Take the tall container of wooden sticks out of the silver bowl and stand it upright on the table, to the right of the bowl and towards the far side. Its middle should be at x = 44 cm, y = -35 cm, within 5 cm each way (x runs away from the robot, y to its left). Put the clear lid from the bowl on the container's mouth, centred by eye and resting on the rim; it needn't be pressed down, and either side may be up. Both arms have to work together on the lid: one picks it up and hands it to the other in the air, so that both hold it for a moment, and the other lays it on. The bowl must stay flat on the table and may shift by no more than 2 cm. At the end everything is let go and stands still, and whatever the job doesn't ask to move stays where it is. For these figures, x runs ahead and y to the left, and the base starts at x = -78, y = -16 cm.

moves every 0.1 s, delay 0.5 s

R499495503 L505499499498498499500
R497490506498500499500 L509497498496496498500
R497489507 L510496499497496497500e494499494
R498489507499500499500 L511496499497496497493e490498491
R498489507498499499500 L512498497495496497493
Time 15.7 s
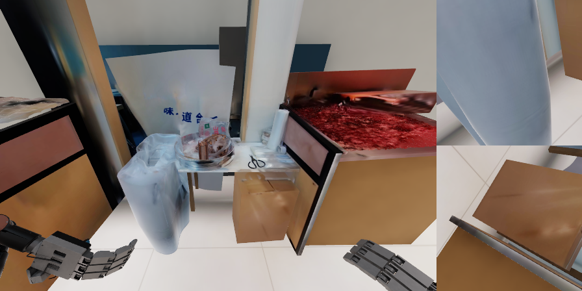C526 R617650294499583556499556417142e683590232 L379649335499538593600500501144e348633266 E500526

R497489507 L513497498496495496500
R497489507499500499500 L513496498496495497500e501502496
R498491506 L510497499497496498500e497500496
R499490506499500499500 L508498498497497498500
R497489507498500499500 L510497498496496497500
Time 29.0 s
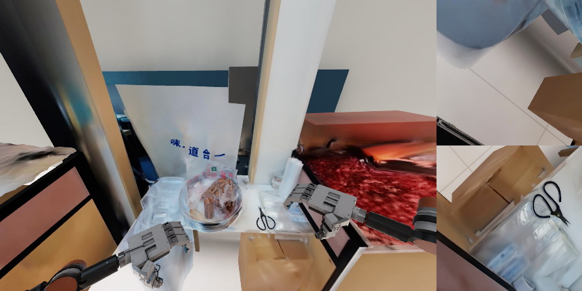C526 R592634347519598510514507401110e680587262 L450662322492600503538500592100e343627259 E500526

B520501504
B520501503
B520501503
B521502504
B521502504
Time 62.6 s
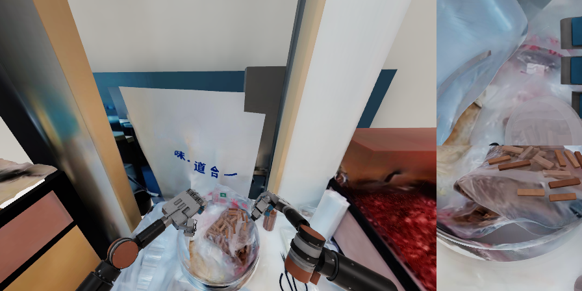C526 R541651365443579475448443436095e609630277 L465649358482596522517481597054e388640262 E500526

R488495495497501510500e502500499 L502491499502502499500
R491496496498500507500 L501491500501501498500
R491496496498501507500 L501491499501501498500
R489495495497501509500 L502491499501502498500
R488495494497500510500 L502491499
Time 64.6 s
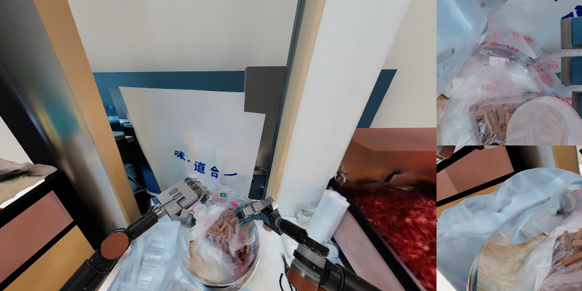C526 R518641355407519470497412452098e607635268 L470631356499595531524470592054e381637270 E500526

R492494496496501511500e502501497 L509493497501502498500e502497504
R492494496497501512500 L510491497501502497500
R494495497497501510500 L509494497501502498500
R495495498497501510500 L509493498501502498500e491492512
R494493498496501513500 L510493497501502498500
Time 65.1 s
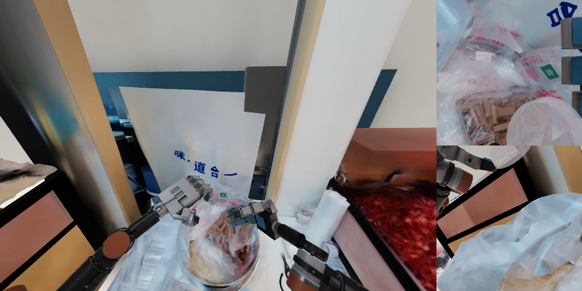C526 R512636353405495471517411458098e605637264 L474627355504594534526467590054e379635273 E500526

R495495497496500511500e502501497 L508493498502501498500
R495495497497500510500e503500498 L509494497501502499500
R495496497497501510500 L510494497501502499500
R495496498497501510500 L510494498502502498500e484478525
R497497499498500505500 L506497498e486482519
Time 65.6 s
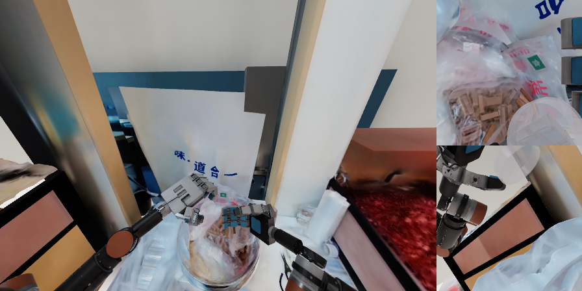C526 R509633352408472474537415463098e603639260 L479622354510593535528463589055e377632277 E500526

R498499499498500505500e503499500 L504498499502501500500
R498498499498501508500e501500497 L507497498
R498500498498501507500 L506496499501501499500
R498499498498500506500 L506496498e497491508
R499500499499500505500 L504498500502501500500
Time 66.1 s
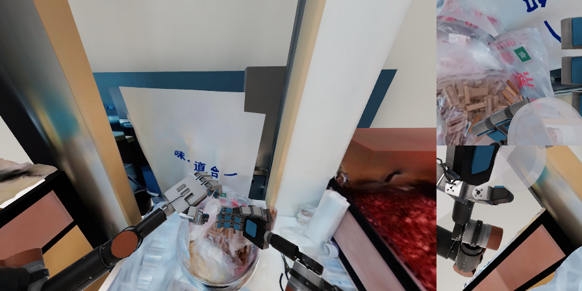C526 R507630351414455476551420467099e602640257 L484619352514592537529460587055e373625286 E500526

R499500500498501507500 L505498498
R499499499497501508500e496500495 L503498499e503501499
R499499499498500508500e498500497 L504498498500501499500
R499501499498500507500 L504498499
R499501500498501504500 L502499500e502501499
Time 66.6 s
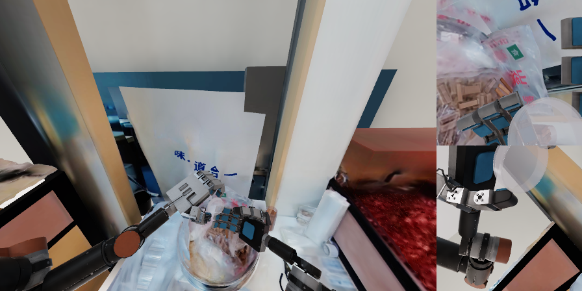C526 R506629350421443479561427469099e600640255 L487617351518591537530459586055e372622290 E500526

R499500499499500504500 L503499499500501499500
R499499499499500506500 L503499499
R499500500498501506500 L502499500e502502498
R500500500498501505500 L502499499501500499500
R500500500498500505500e498499498 L502499500
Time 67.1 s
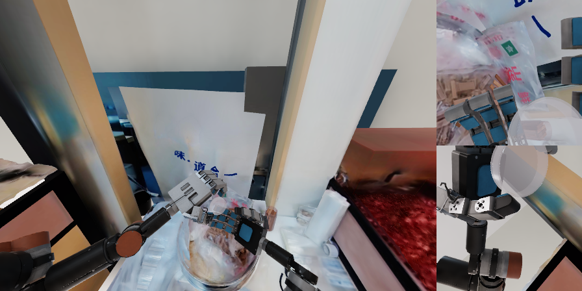C526 R505628350429432483570434471099e596641252 L489616351518591539530458585055e372619292 E500526

R499500500498500505500e498499499 L502500500
hold
R500500499500500502500 L502500499500501499500
L502499499
R499501500499500502500 L501499500e502501499
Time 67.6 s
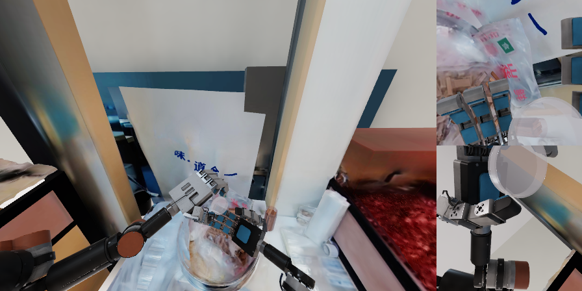C526 R505628350437424485577442472099e592641249 L490615351520590539530457585055e373619292 E500526

R499500500499500503500 L502500500
L502500500
R500500500499501502500 L502499499
R500500500499501503500 L502499499500501499500
L502499499
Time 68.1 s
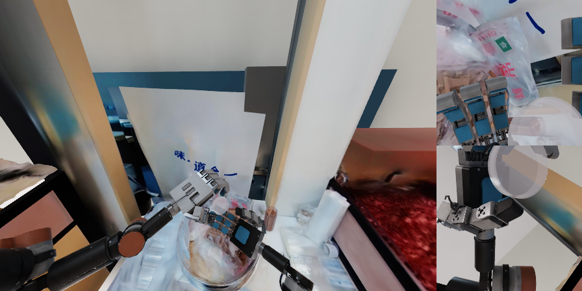C526 R505627349440421486579445473099e591641248 L491615350521590539531456584055e373618293 E500526

hold
hold
hold
hold
R498498499 L503505501
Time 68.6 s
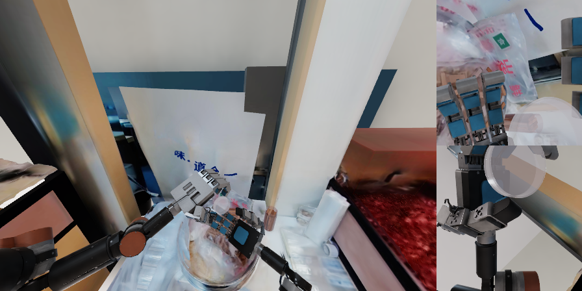C526 R505627349443418488581448473099e588640246 L492614350522589539531456584055e373618294 E500526

R497495499 L505509502
R496493499 L505510502
R496493499 L506511502
R497494499500500501495 L505510502
R497495499500500501494 L504509501
R498496499500500500494e505501504 L503506501
R498498499e506501505 L502504501
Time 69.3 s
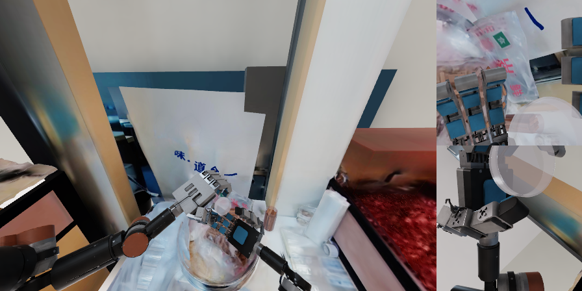C526 R504625349443419488581448473099e588640246 L494617351522590539531456584055e374616295 E500526

R498500499501499499482 L501502500
R500500500500499500481
R500501500500500500506
Re497500497
hold
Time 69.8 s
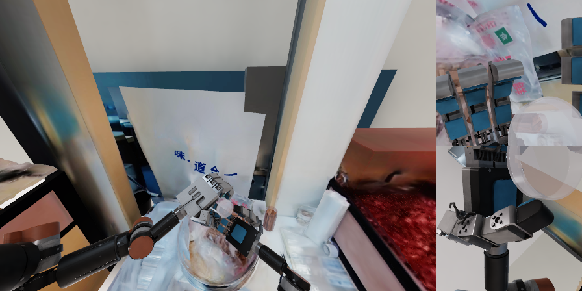C526 R502623349444418488581449473089e588640247 L496621351522590539531456584055e376615296 E500526

hold
hold
R500500500500500500485
R500500500500500500485
hold
